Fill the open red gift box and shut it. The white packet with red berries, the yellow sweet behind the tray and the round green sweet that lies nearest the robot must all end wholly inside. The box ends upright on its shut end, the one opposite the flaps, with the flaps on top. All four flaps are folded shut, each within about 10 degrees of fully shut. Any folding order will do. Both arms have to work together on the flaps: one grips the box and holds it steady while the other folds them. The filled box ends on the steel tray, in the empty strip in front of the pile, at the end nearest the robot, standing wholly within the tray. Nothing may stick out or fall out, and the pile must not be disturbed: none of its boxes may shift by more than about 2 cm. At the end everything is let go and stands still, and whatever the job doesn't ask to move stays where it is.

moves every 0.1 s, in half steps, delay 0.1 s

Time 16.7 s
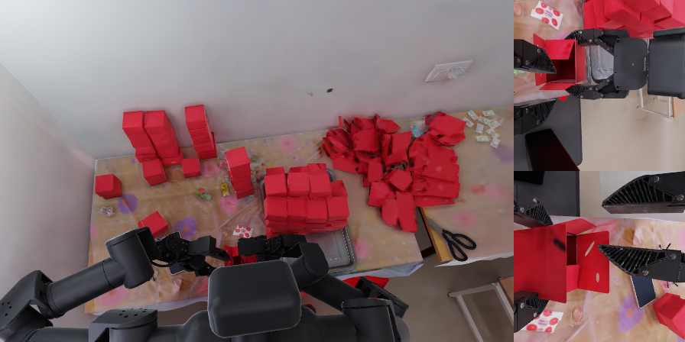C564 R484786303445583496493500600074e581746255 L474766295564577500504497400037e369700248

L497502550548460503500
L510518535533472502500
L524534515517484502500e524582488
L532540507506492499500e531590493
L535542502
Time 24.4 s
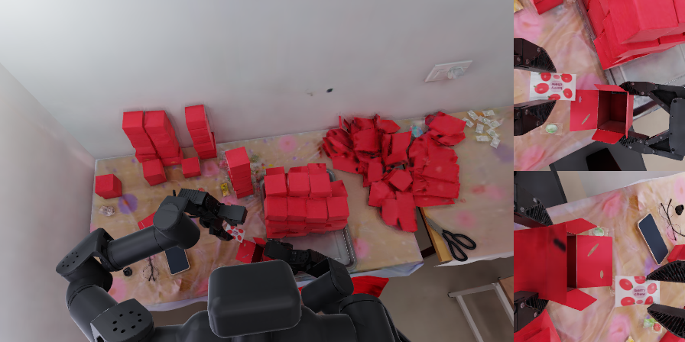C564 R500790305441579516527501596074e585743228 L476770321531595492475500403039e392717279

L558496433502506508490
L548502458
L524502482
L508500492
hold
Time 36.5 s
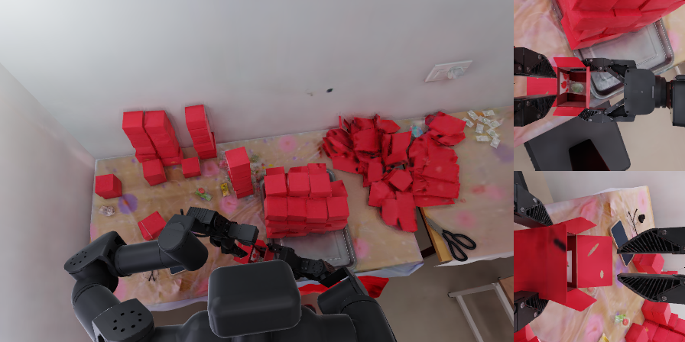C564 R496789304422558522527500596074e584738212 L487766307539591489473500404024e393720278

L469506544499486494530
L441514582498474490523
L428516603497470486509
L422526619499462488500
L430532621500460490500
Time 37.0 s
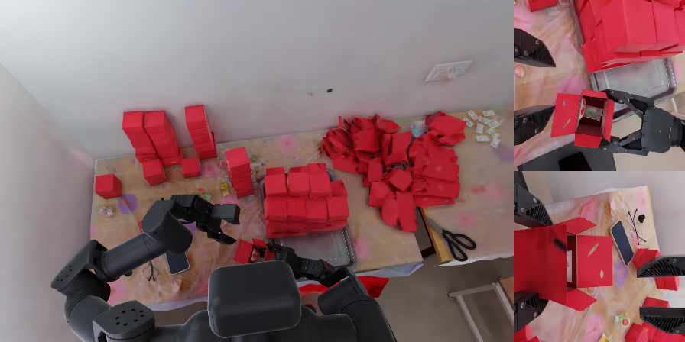C564 R496789304422558522527500596074e584738212 L476768324548588496489501401053e389721271

L444544618498462492500
L455550622499460494500
L462556618499460494500
L465558619499460494500
L473566611499470496500
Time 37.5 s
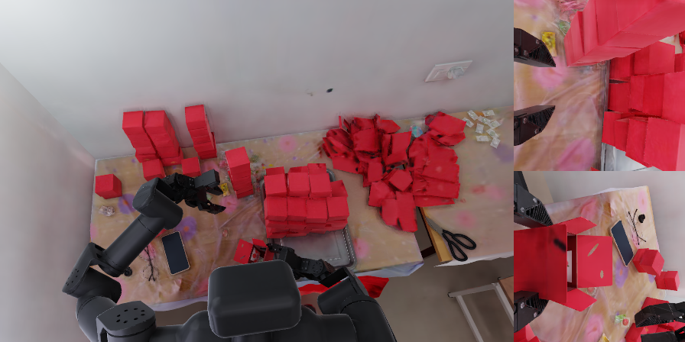C564 R496789304422558522527500596074e584738212 L464780355552585514524501403054e394726273

L482572605500478498500
L490560572498488500500
L498542542
L499520521e523506511
L499508506e513506501
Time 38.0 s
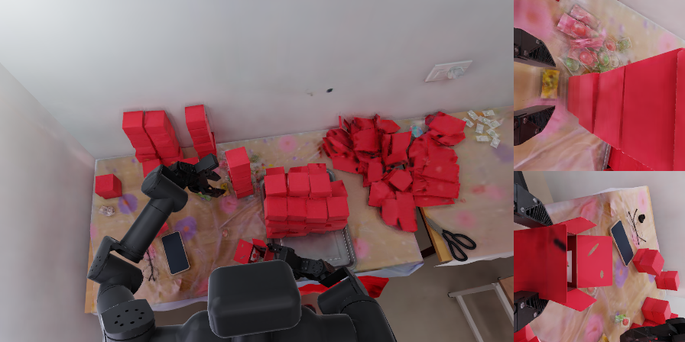C564 R496789304422558522527500596074e584738212 L461793374550584520536500407054e405729281

hold
hold
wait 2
L507522503500504500500
L512542505500506500500
L511550504
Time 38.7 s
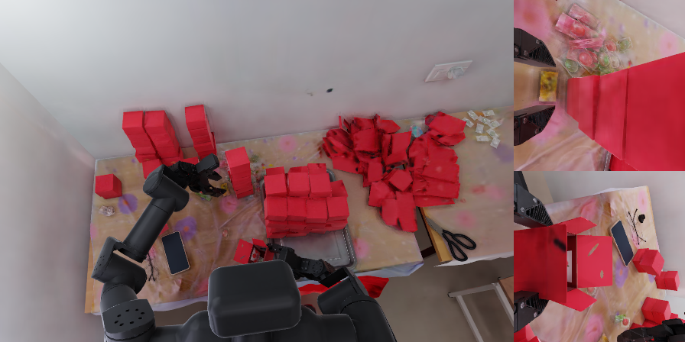C564 R496789304422558522527500596074e584738212 L462796374551584519535500406054e408730281

L509544504500502500500
L509538504
L507534503
L504518501
L500506502
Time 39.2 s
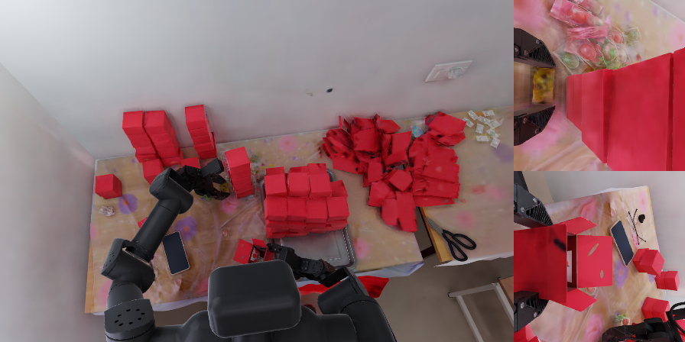C564 R496789304422558522527500596074e584738212 L464806375551584518534500406054e412731283

hold
hold
hold
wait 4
L500500500500500500460
L500500500500500500460
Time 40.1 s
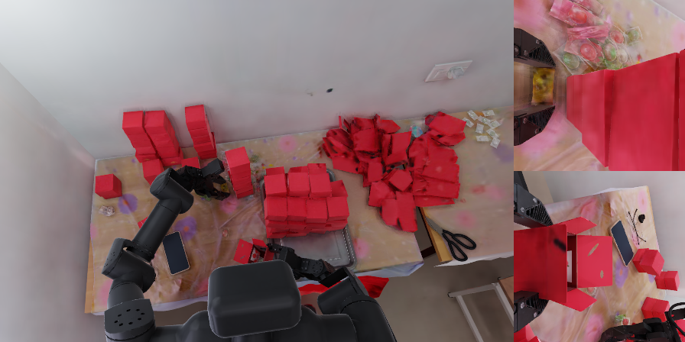C564 R496789304422558522527500596074e584738212 L464806375551584518533500406050e413731283

L500500500500500500460
L500500498500500500467
L500500498500500500467
L500500500500500500467
L491478498
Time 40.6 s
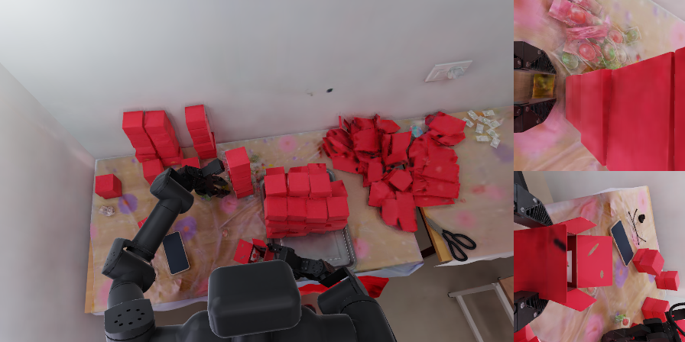C564 R496789304422558522527500596074e584738212 L465806375551584518533500406034e412731283

L486456495
L485428487
L484416477
L494412448502506500490
L504414421500510500490
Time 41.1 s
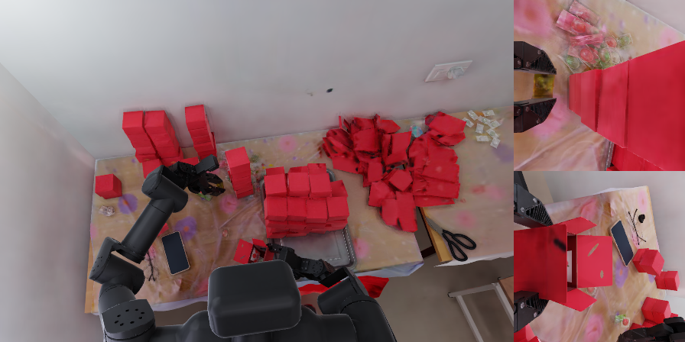C564 R496789304422558522527500596074e584738212 L461792371551584518533500406034e405729280

L521428396500522502490
L530440386500532502490
R500500500499498496490 L537448378500536502490
R500500500498498492490 L535450379500536502490
R500498500496496482490 L538458376500536490490
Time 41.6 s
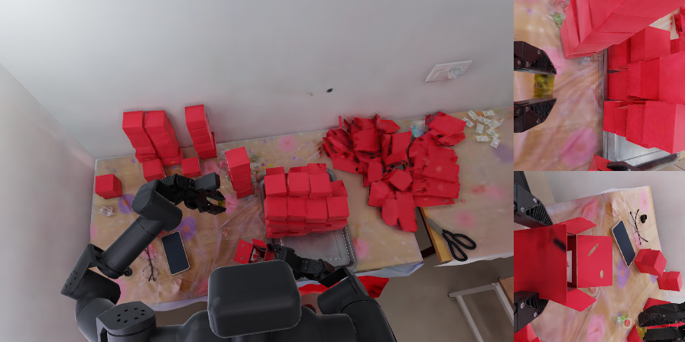C564 R496789304423560521527500596074e584738214 L467775345552585506511501401034e392726269

R500500498494494475490 L540468375496534476490e473510428
R494494501495492472490 L540486382494528456490e480524400
R494494501493492471490 L543500387492526442490
R493492504494494477490 L543514403493516454490
R491492506498494482490 L553516420493510469490
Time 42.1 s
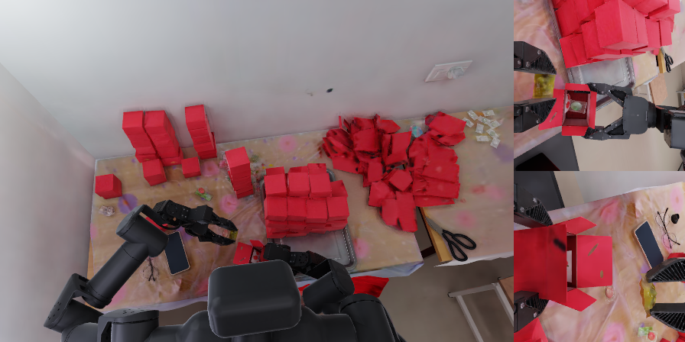C564 R497791303439578514523501597074e585743226 L478769316576564487483501401034e386729251

R497496503499494488490 L553508444496506482490
R497496503500496492490 L543506465498502492490
L524500482
L510498491
hold
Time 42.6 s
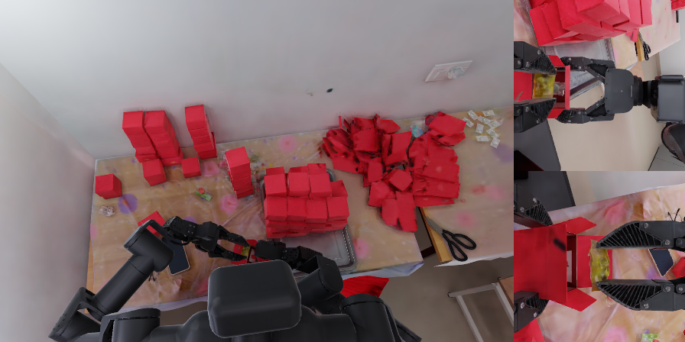C564 R496790303445583511520500598074e584745237 L488771306582554483480500402034e389732244

hold
hold
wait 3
L510508498
L519516495
L527524494
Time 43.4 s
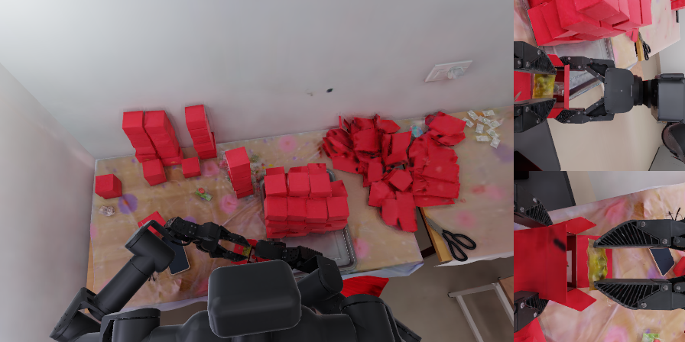C564 R496790303445583511520500598074e584745237 L489771306582554483480501402034e389733244

L529528493499500502490
L525524494
L521518495
L510510500
L504504499
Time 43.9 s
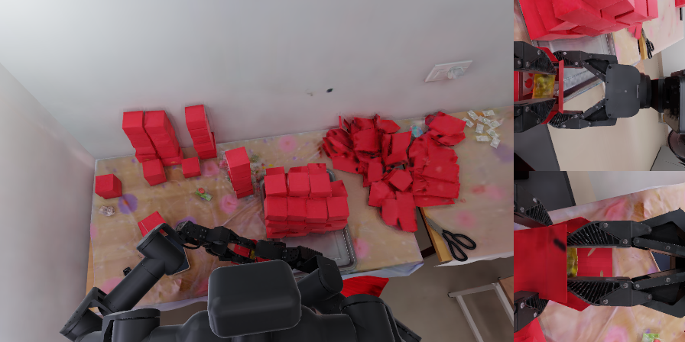C564 R496790303445583511520500598074e584745237 L495777304582555483480500402034e393736245

hold
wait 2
L499502502500498500514
L499502502500498500507
L498502500500500500505
L500500500
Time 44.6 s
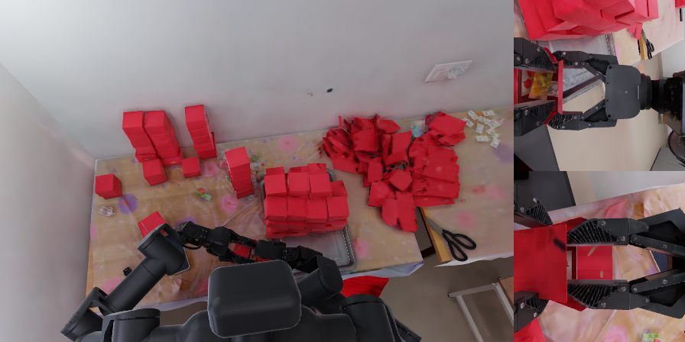C564 R496790303445583511520500598074e584745237 L495777304582555483480500402040e393736245

L500500500
hold
L482478502
L465458506
L446464515504500516500
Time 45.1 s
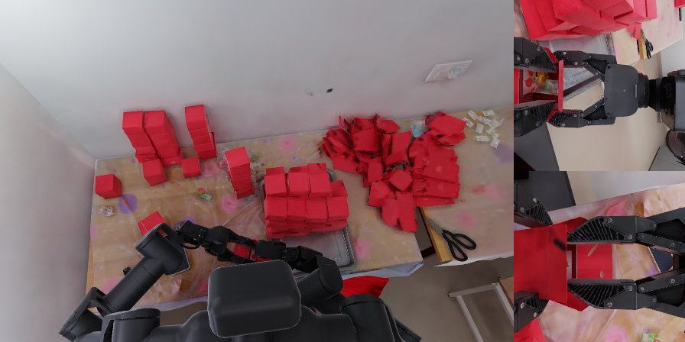C564 R496790303445583511520500598074e584745237 L493774304582555483480500402040e392735245

L440478514506500527500
L448488514509500529500
L458500512508500527500
L480502503504502516500
L496498499
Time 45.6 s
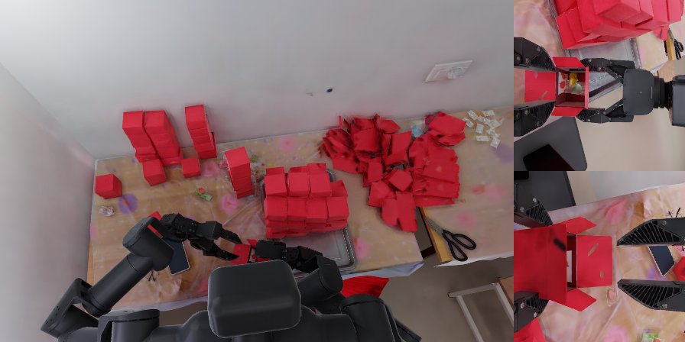C564 R496790303445583511520500598074e584745237 L481772307569571486480500402040e385728248

hold
hold
hold
L506496499506496507540
L510492500511492512540
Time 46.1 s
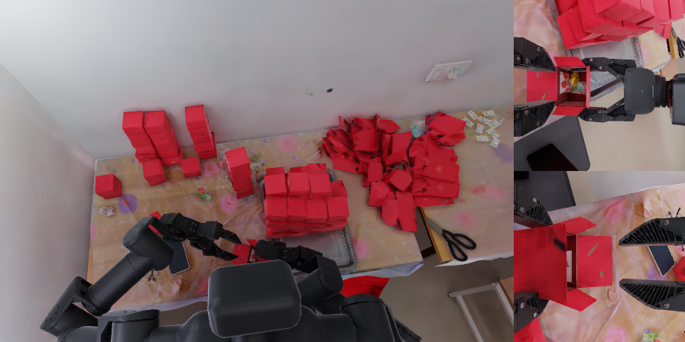C564 R496790303445583511520500598074e584745237 L480772307567573487481500402044e385728248

L525494492513490493540
L533502490510488475540
L533524484505488476530
L534536486503488485520
L538536487501494494508
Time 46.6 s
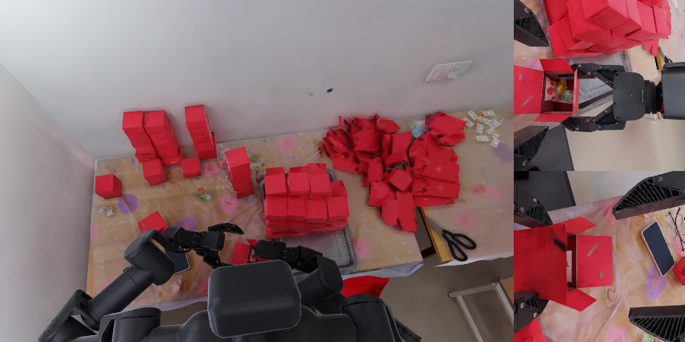C564 R496790303445583511520500598074e584745237 L487772307575566501491512401103e385729241

L540536488
L527522502
L513508509496502499500
L507508504488514503500
L511514495479524505500
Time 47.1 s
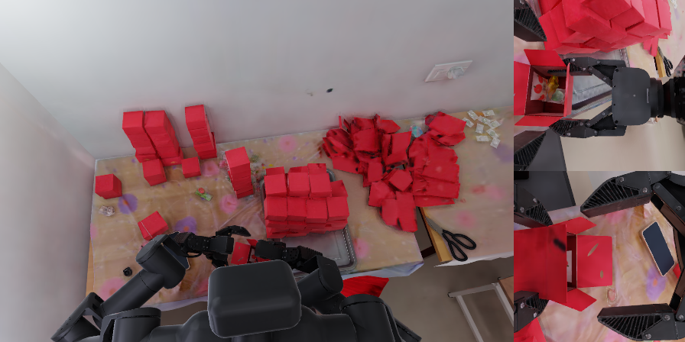C564 R496790303445583511520500598074e584745237 L494778305576565498490509401108e390734241

L510512498486518503500
L507508503496506501500
L503506497
hold
hold
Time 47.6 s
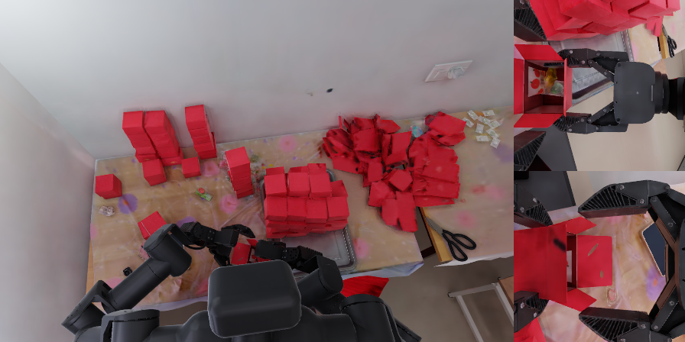C564 R496790303445583511520500598074e584745237 L495781304574566486480501402108e393735248

hold
L496498501500500498460
L492496502500500500460
L488494503498500500460
L490492502500500500460
L491492504500500500460
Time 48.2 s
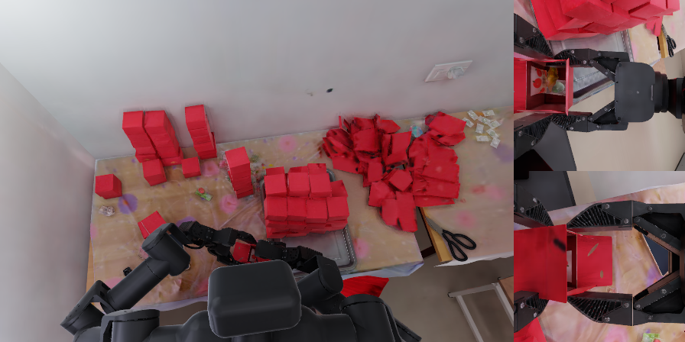C564 R496790303445583511520500598074e584745237 L494780304574566485480500402069e392735248

L492492502500500500460
L496494501500500500460
L498498500500500500469
L490484502500500500481
L482468504500500500492
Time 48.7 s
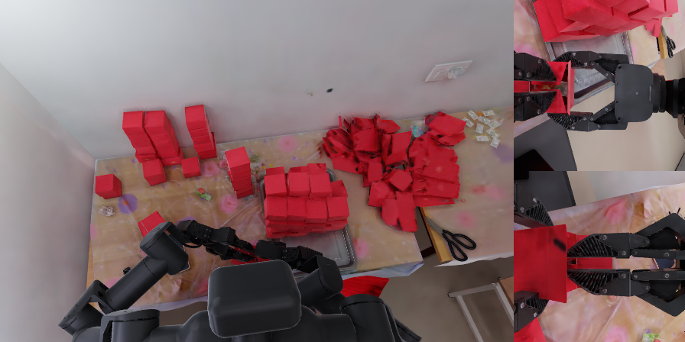C564 R496790303445583511520500598074e584745237 L493778305574566485480500402011e392734249

L487446505
L497434503
L518438500
L534450496
L539474491
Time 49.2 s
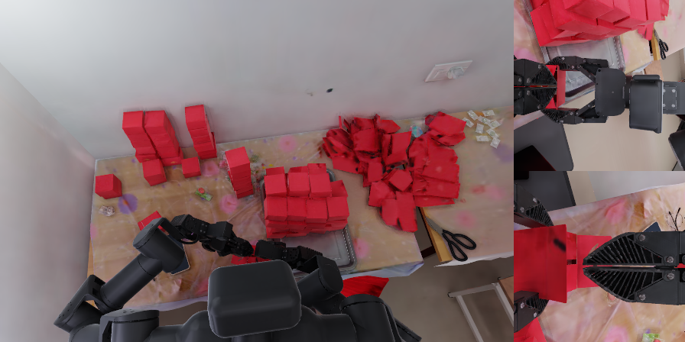C564 R496790303445583511520500598074e584745237 L493766305574566485481499402004e390733251

L533494492
L525512494
L523520494
L504526499
L486524501
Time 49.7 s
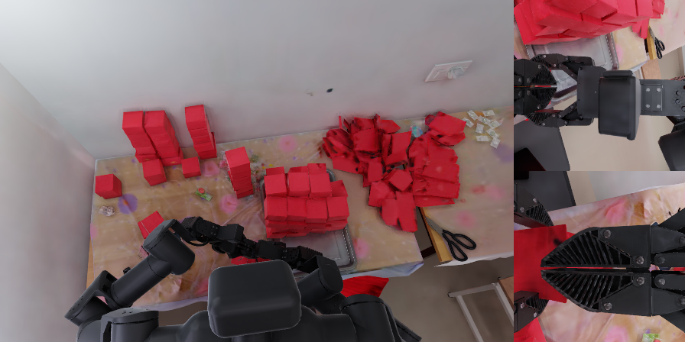C564 R496790303445583511520500598074e584745237 L499767304574566485480500402004e394735253

L474530504
L473536506
L482538504
L490538502
L488530501
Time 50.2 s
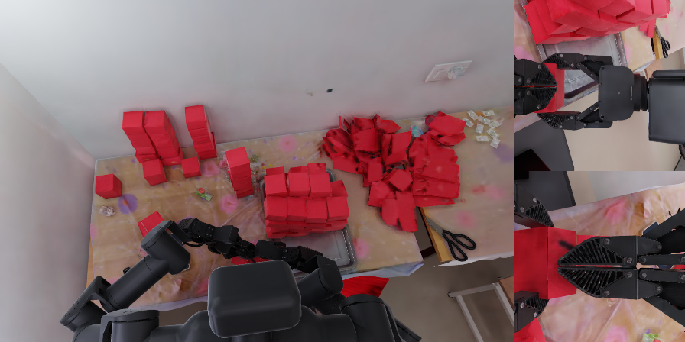C564 R496790303445583511520500598074e584745237 L495774305574566485480500402004e392734250

L482526500
L463506507
L447490511
L430486517
L422490517
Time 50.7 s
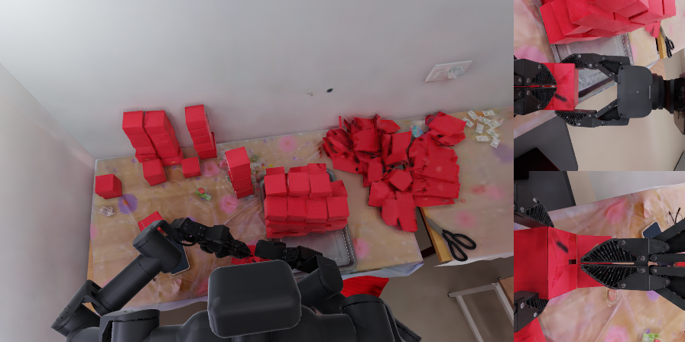C564 R496790303445583511520500598074e584745237 L487776306574565484479500402004e388731248

L426508518e478480478
L436524515e489490480
L453538509
L463544507
L490544500
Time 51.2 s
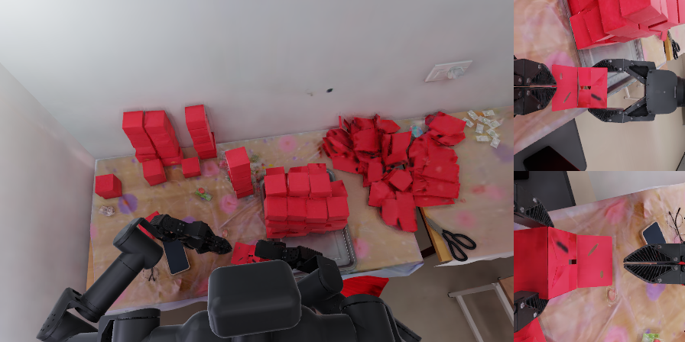C564 R496790303445583511520500598074e584745237 L472780309574566485480501402004e384728244

L509542496
L523522492
L519508493
L523482494
L530462495
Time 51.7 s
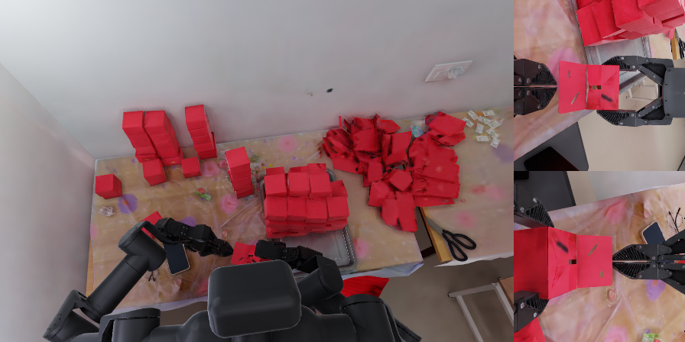C564 R496790303445583511520500598074e584745237 L474786308574566485480499402004e386730244

L540450495
L543450492
L551460488503502505500
L557470489505502511500
L556484487505502513500
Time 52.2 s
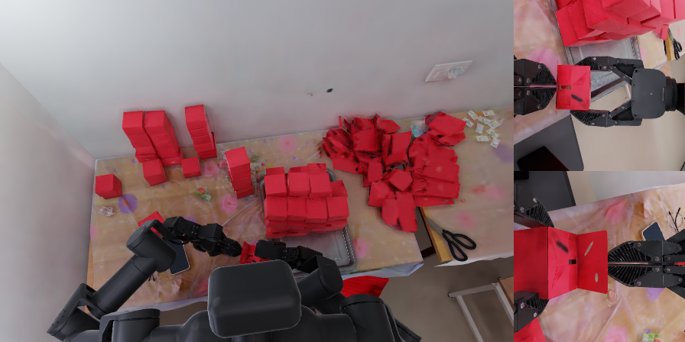C564 R496790303445583511520500598074e584745237 L484777307571569486481499402004e388731247

L549498488504502516500
L537510489503502514500
L529516493502502510500
L518514496501502506500
L510506498501502504500
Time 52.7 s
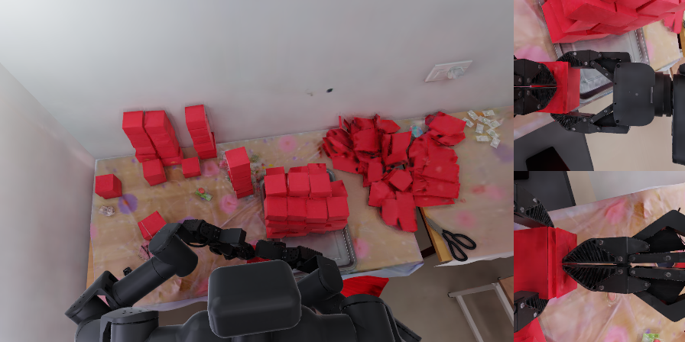C564 R496790303445583511520500598074e584745237 L493779305563577487480500402004e394735254

L496494501
L488484501
L469470507499500496500
L454460513500498490500
L444466515499498486500e467480458
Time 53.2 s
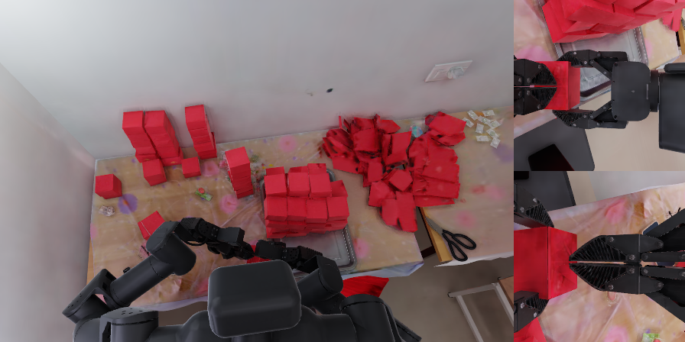C564 R496790303445583511520500598074e584745237 L490775305564576486479500402004e392733254

L442474514497498486500
L461490509498498492500
L483498506
hold
hold
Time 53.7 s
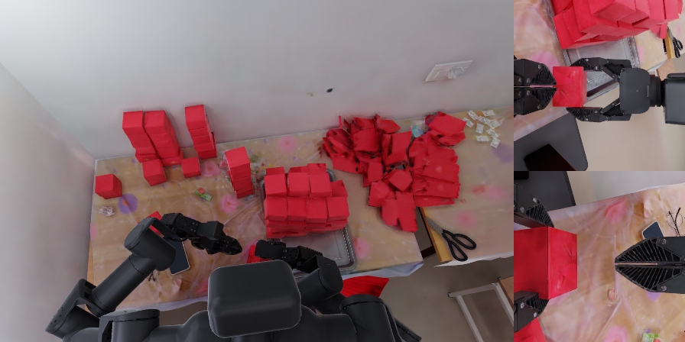C564 R496790303445583511520500598074e584745235 L482770307569571486479501402004e387730248

hold
R522500505505514505490
R542500511511526512490
R576504509516544517490
R598506514522558522490
R609514507520564524490
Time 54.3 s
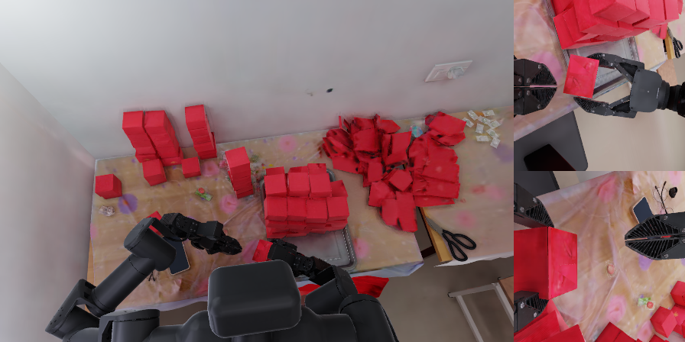C564 R504787308441573534541491591074e583739216 L482770307569571486480500402004e387730248

R611520507518564523490
R594526506518564523490
R576524509520564524490e457454442
R559524506523562525490e466476471
R547524507522560524490
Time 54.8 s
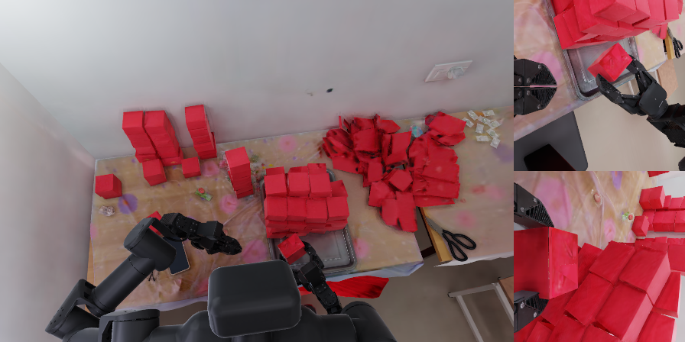C564 R526788315459547578586490551074e569723187 L482770307569571486480500402004e387730248

R534524506518552523490
R527520508515544521490e471524515
R518528506511526512490e510528526
R498542500505508505490
R498538500
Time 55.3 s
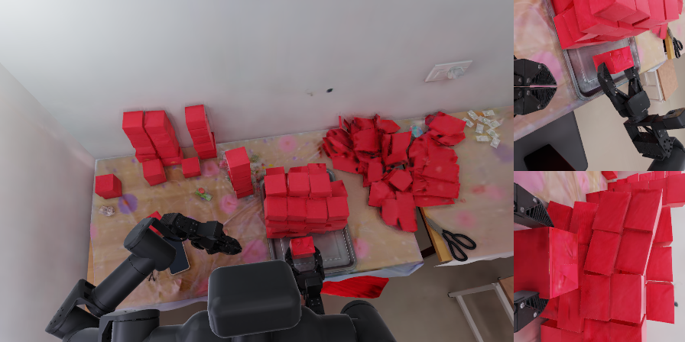C564 R534793317485529595599500515074e562727188 L482770307569571486480500402004e387730248

R498530500e535518525
R500520500e549514525
R494516499
R496510499
R500506498e514502505
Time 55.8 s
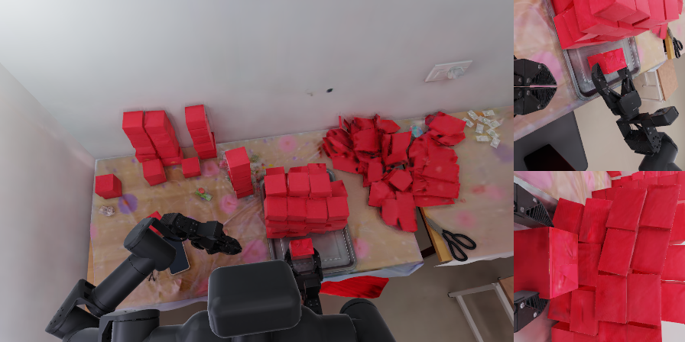C564 R534798317486529595599500515074e568730193 L482770307569571486480500402004e387730248

Re514500505
hold
hold
hold
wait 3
R500500500500500500517
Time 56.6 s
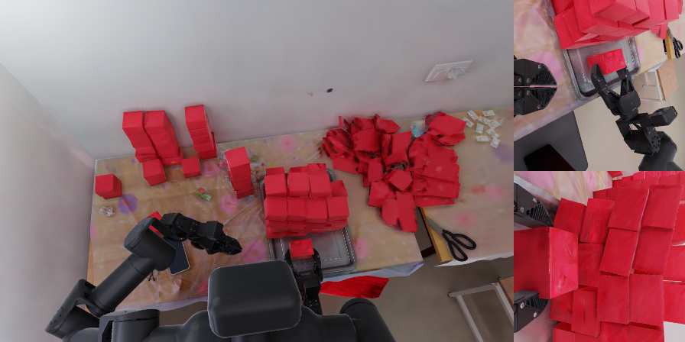C564 R534799317486529595599500515074e569731194 L482770307569571486480500402004e387730248

R500500500500500500517
R500500500500500500515
R500500500500500500507
hold
hold
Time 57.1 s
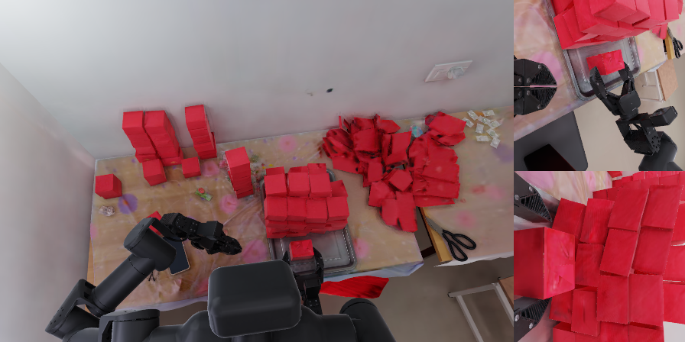C564 R534799317486529595599500515090e570730193 L482770307569571486480500402004e387730248

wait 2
R501478487
R504456474
R506434464e553448471
R507422461e563438473
R496430468
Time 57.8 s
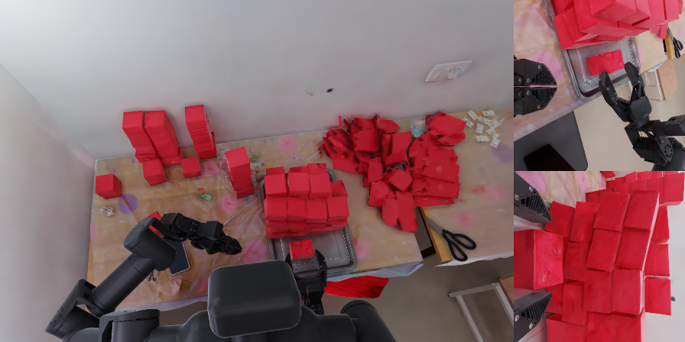C564 R535789312487528595599500514090e574724190 L482770307569571486480500402004e387730248

R498448476
R501474487
R503490495e515490501
Re511498504
hold
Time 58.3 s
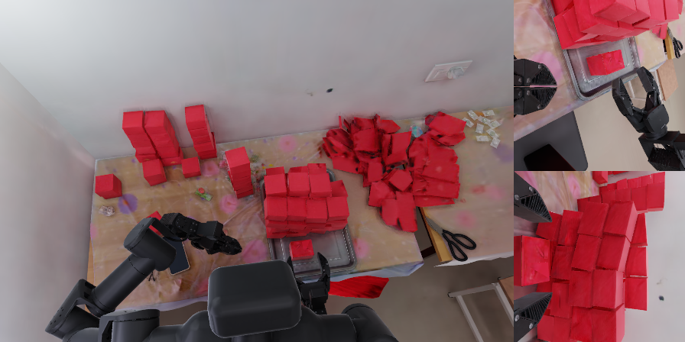C564 R535780309486529595599500514090e580717186 L482770307569571486480500402004e387730248

hold
hold
hold
hold
hold
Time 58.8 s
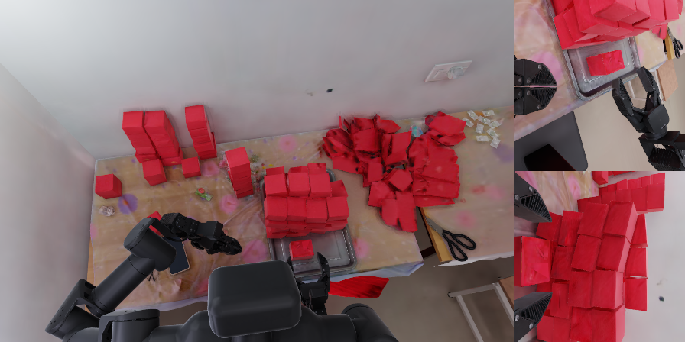C564 R535780309486529595599500515090e581717187 L482770307569571486480500402004e387730248

hold
hold
hold
hold
hold
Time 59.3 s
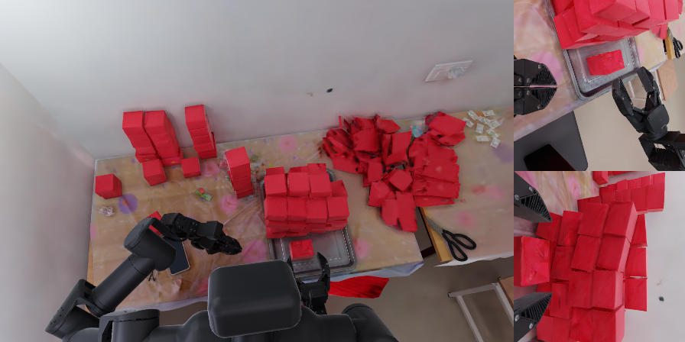C564 R535780309486529595599500515090e581717187 L482770307569571486480500402004e387730248

hold
hold
hold
hold
hold
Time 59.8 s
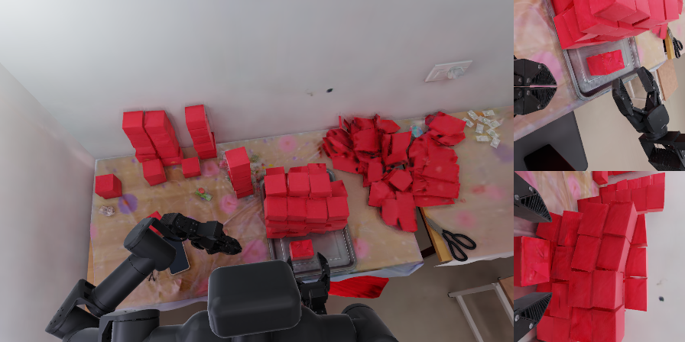C564 R535780309486529595599500515090e581717187 L482770307569571486480500402004e387730248

done
